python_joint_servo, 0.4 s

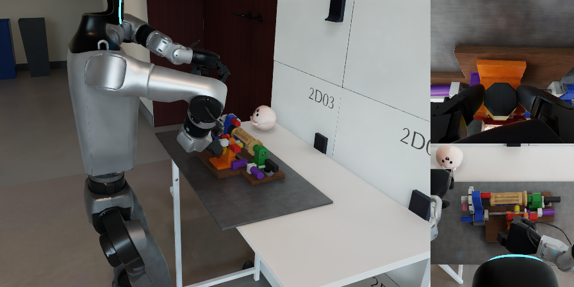R joints -74 -39 129 -14 -52 50 -25, 274 -6 61, 60 6 -79, -9 100 1, 33, tips -16 64 128, -16 105 125, -50 44 59. L joints -84 77 -92 -29 -27 56 19, 336 183 182, 15 -10 -98, 97 -16 17, 31, tips 10 63 124, 11 102 130, 46 41 54. Camera -90 -920 514, 34 85 -40, 93 -37 1
right.servo_j([-1.296, -0.674, 2.249, -0.249, -0.900, 0.865, -0.430])
right.gripper.move(0.033)
right.move_thumb(-0.016, 0.064, 0.128)
right.move_index(-0.016, 0.105, 0.125)
right.move_middle(-0.050, 0.044, 0.059)
left.servo_j([-1.458, 1.344, -1.597, -0.505, -0.475, 0.972, 0.337])
left.gripper.move(0.031)
left.move_thumb(0.010, 0.063, 0.124)
left.move_index(0.011, 0.102, 0.130)
left.move_middle(0.046, 0.041, 0.054)

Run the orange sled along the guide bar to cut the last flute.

right.servo_j([-1.299, -0.676, 2.239, -0.238, -0.887, 0.857, -0.422])
right.gripper.move(0.000)
right.move_middle(-0.050, 0.044, 0.058)
left.gripper.move(0.036)
left.move_thumb(0.010, 0.064, 0.124)
left.move_index(0.011, 0.101, 0.130)
